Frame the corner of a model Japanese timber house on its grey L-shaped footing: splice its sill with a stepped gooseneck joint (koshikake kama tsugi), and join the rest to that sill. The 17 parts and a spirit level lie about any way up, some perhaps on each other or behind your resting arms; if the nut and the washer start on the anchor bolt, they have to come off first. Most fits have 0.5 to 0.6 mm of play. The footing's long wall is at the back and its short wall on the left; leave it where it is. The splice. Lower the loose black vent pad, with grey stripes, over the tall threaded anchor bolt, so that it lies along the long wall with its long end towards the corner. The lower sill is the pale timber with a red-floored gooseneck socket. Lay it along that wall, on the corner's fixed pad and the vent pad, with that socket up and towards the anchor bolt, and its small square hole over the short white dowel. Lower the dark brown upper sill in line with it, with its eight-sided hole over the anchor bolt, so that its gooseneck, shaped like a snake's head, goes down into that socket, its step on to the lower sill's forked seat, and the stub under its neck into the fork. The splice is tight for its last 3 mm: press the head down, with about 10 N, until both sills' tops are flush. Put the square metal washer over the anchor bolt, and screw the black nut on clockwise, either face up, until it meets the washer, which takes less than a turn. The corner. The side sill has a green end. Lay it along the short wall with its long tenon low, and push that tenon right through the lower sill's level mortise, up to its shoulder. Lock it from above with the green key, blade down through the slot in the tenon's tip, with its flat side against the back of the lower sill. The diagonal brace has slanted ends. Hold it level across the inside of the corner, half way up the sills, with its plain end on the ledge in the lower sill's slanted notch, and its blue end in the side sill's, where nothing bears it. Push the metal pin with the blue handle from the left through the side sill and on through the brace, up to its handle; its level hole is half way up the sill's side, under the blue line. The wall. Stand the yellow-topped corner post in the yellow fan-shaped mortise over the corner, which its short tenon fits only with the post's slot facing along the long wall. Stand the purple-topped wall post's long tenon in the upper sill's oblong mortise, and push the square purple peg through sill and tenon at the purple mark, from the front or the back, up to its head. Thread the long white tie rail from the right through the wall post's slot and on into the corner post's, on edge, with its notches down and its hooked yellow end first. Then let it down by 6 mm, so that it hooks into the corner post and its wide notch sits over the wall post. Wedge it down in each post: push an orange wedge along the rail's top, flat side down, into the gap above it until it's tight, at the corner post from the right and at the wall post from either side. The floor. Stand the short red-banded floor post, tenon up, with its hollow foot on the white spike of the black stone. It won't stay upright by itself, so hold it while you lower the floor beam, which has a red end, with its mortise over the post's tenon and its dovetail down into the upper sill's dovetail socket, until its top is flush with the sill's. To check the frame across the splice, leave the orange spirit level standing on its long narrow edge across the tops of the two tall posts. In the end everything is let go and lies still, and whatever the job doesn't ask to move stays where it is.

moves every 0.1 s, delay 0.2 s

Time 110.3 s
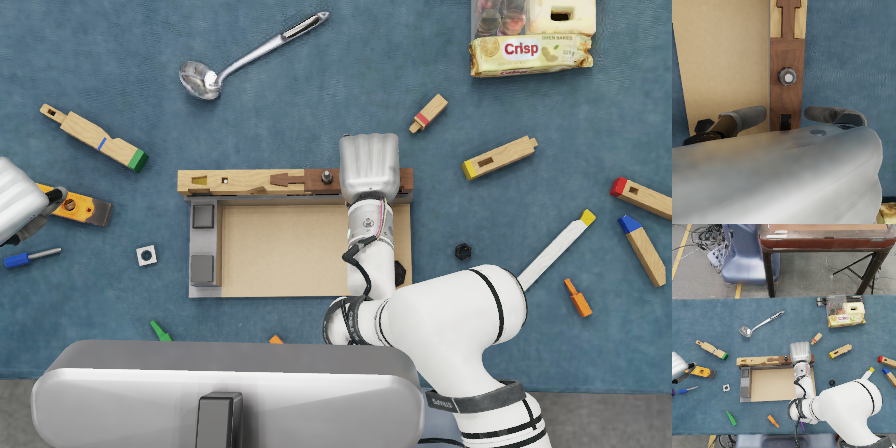C581 R507755310482598499496500600040e530652259 L407732293525597499568483571000e381640227

R522481496501495501500 L536510508501504503500
R530483495501494500500 L536510508500504502500
R532485494502492500500 L534509508500504502500
R536489493503491501500 L533509507500504503500
